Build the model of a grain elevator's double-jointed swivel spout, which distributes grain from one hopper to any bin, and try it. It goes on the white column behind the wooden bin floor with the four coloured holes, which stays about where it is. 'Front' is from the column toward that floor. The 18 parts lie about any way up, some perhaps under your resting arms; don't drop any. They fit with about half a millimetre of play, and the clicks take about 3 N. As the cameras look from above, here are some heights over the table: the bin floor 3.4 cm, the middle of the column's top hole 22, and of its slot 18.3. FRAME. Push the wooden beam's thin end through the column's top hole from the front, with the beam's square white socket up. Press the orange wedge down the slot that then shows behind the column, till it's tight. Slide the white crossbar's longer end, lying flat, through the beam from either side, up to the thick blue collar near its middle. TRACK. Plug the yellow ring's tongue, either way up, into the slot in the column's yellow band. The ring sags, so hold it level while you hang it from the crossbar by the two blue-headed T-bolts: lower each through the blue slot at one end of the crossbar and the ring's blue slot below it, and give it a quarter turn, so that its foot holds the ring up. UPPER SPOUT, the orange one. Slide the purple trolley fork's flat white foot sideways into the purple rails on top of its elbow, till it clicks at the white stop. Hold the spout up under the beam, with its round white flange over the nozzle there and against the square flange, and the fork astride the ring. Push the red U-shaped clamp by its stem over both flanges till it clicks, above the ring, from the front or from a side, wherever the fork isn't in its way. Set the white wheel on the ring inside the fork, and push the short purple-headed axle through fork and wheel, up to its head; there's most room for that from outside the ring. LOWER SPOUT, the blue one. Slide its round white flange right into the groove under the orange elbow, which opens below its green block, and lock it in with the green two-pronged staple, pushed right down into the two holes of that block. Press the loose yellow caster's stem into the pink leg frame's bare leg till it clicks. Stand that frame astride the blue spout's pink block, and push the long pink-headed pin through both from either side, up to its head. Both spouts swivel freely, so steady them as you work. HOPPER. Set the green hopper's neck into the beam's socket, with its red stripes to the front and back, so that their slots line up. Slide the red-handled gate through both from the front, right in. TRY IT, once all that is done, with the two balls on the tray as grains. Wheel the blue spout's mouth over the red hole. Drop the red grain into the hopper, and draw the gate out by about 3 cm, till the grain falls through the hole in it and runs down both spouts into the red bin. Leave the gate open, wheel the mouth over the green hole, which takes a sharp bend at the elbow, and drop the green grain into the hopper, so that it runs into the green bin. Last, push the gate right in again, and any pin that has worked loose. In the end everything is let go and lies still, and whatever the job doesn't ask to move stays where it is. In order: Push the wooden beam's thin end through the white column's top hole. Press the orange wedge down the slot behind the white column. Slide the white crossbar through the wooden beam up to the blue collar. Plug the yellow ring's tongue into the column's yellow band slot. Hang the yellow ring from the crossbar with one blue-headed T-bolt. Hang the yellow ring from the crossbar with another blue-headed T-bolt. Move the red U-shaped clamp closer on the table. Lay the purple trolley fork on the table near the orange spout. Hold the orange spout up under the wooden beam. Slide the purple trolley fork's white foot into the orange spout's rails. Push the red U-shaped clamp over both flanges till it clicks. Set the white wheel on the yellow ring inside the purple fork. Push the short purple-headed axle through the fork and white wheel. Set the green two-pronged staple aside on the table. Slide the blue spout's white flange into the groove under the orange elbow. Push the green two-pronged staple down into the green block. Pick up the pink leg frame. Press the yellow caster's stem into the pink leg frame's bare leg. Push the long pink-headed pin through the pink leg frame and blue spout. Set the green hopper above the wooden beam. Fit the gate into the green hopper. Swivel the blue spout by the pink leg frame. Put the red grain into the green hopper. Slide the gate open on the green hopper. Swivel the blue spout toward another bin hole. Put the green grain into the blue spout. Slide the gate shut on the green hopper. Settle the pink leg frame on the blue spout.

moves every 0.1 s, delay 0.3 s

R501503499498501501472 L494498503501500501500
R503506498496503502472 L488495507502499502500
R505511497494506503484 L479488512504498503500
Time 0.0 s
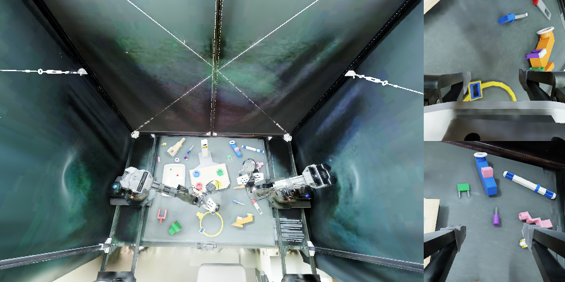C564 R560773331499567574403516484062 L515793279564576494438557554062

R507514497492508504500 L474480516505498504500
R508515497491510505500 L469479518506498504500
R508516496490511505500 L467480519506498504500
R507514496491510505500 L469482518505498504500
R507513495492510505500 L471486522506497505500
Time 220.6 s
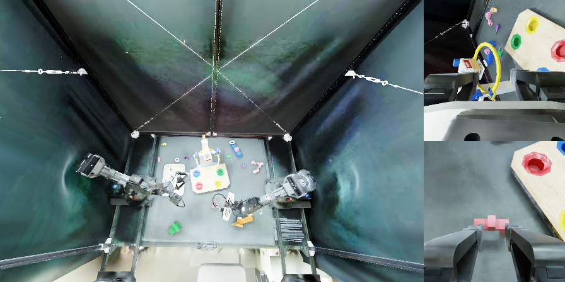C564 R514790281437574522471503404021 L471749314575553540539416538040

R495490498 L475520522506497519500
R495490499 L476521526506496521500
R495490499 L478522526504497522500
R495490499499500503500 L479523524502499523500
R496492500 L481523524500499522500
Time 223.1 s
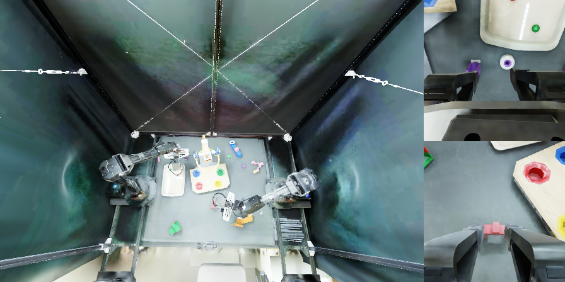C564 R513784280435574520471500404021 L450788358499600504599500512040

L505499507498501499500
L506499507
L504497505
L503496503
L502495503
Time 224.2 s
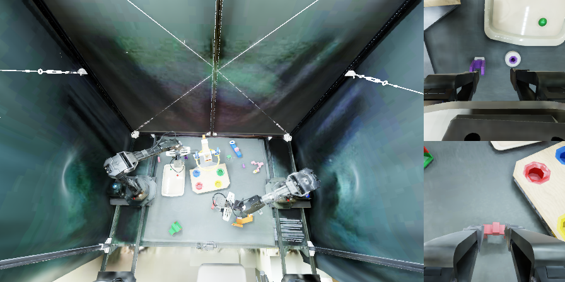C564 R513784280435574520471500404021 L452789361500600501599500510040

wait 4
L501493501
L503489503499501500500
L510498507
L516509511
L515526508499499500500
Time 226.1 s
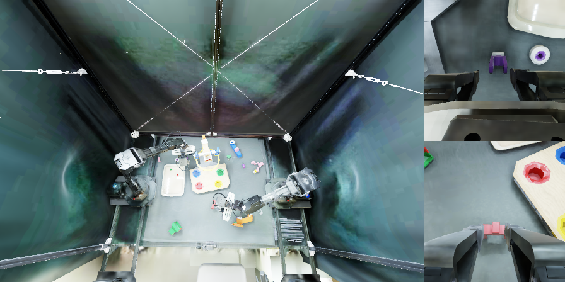C564 R513784280435574520471500404021 L460799367503600501599497510040

L496517494
L496514494
L496511495
L496510495
L496509495
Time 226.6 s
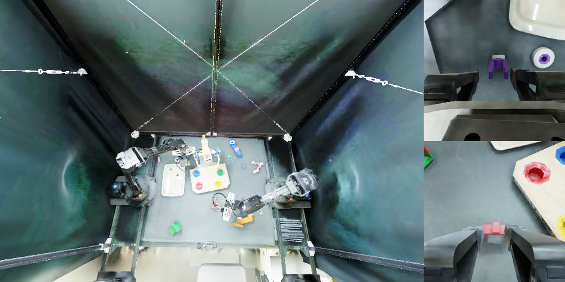C564 R513784280435574520471500404021 L460802367503600501599497510040

L496508495
L496508494
L497506495
L499503497
L499502498
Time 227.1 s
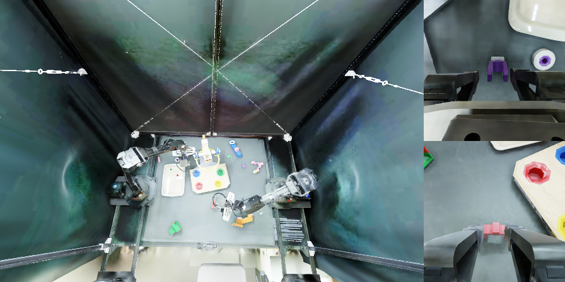C564 R513784280435574520471500404021 L459804366502600500599498511040

hold
hold
hold
hold
L500500500501500500460
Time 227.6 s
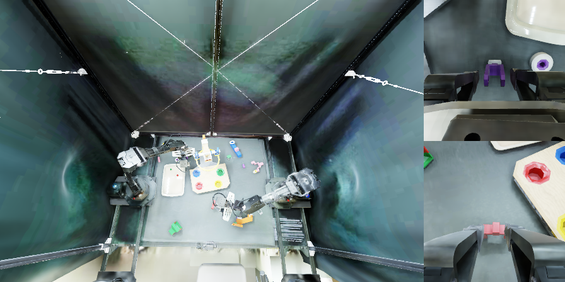C564 R513784280435574520471500404021 L459805366501600499599499511040

L501499500501500500460
L501499500500499500475
L500499500500499500477
L501499501500500499477
L500499501500500499477
hold
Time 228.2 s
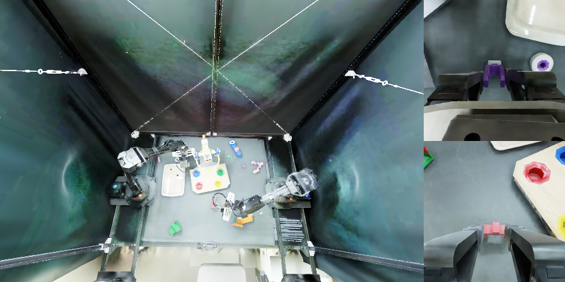C564 R513784280435574520471500404021 L459805365501600500599499511024

hold
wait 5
R499497506 L500493501
R497494513500500499500 L499486501
R495489525 L497475498501499500490
R493483532499501499500 L494468497501498500490
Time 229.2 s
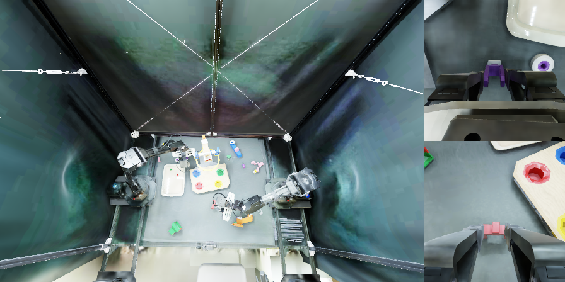C564 R513784280435574520471500404021 L459805365502600500599499511024

R491478534 L486472488501495500490
R492476532 L478480481501493500490
R493479525498500502500 L477488480501494500490
R494482518497500502500 L477494476500494500490
R494484512498500503500 L476498471500493500490
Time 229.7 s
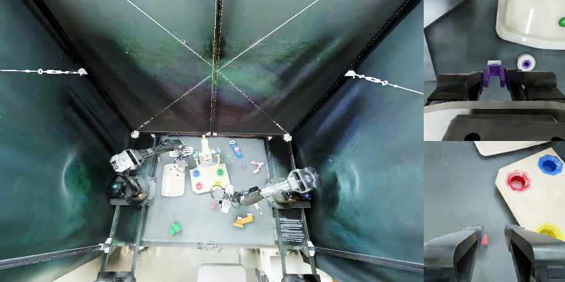C564 R512780293438576520472503404021 L453795361501600499599499516024

R494485511498500503500 L475499468500492501490
R495487509 L485501464500490501490
R495489508 L494503461500488501490
R496490506 L500504461500488501490
R496491502 L505504461500487501490
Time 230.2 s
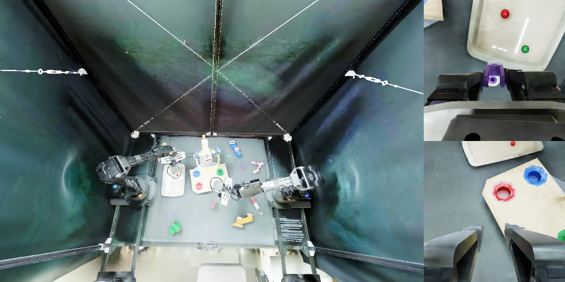C564 R511775299437576519473501404021 L443793350501600499596499528024

R496493501 L509503461500487501490
R496494500 L511503463500488501490
R497494500 L514502463500489501490
R497494500 L517502463500489501490
R497494500 L520502463500489501490
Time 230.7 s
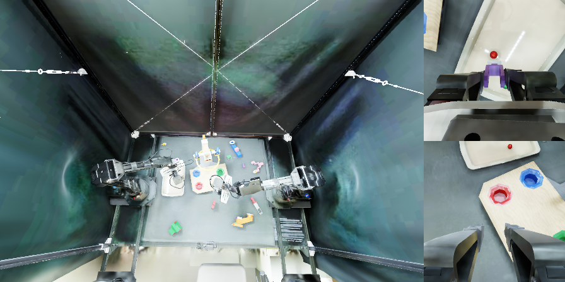C564 R511774301437576518472500404021 L445794332501600499588500548024

R497495500 L516502476500493500490
R498497500 L515501476501493500490
R498498500 L517501471501491500490
L520502462501491501490
L516501474501495500490
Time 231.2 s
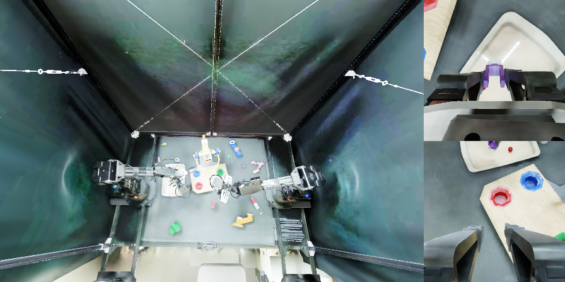C564 R510773301436575518472500404021 L450794317500600499578501562024

L514501474501495500490
L515500471501492500490
L516501461500491500490
L513501472500495500490
L514501473501495500490
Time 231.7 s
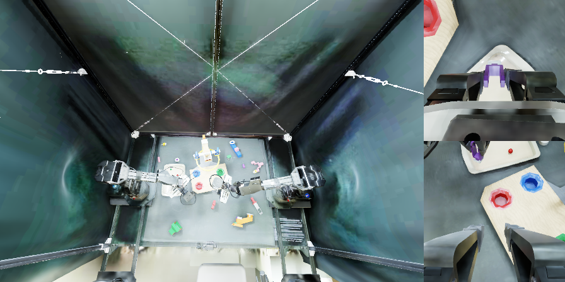C564 R509772301436575518472499404021 L455795304500600499569501573024

L517500470501492500490
L520499462501491500490
L514499473501495500490
L517499474501495500490
L523499472501493500490
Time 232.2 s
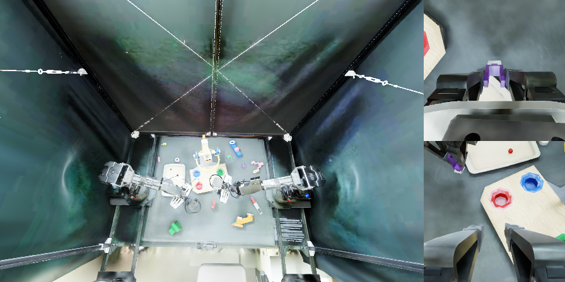C564 R509772301436575518472499404021 L460795290500600499559501581024

L527498464500492499490
L519499474500496499490
L522499475500496499490
L527499475501494499490
L532498469501493499490
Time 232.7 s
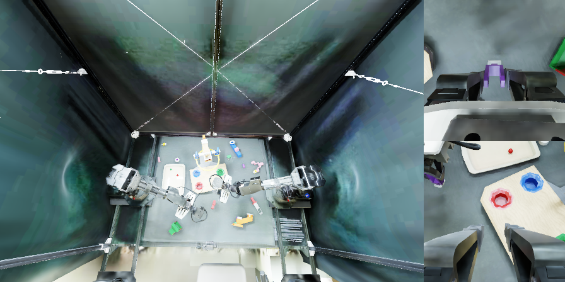C564 R509772301436575518472499404021 L467794278499600499550501587024

L523499477501496499490
L526499480500496499490
L534499481500495499490
L541500479500494499490
L528500485501496499490
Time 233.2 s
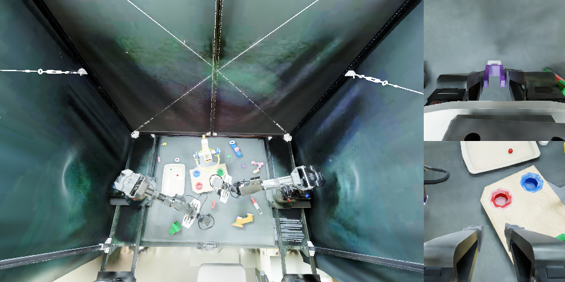C564 R509772301436575518472499404021 L476794268499600499542501591024

L528501486501496498490
L534502483500495498490
L539503480500495498490
L527502486500497498490
L522505489500497498490
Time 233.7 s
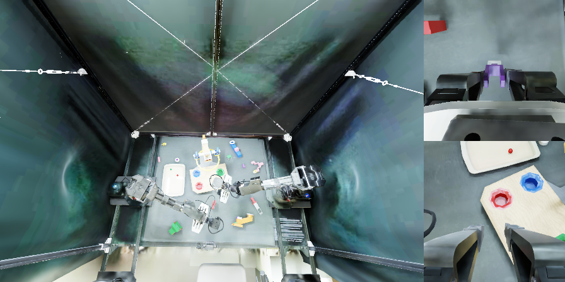C564 R509772301436575518472499404021 L490795261499600499534501594024

L521508489500497498490
L521509489500497498490
L518506490500497498490
L512506492
L508506494
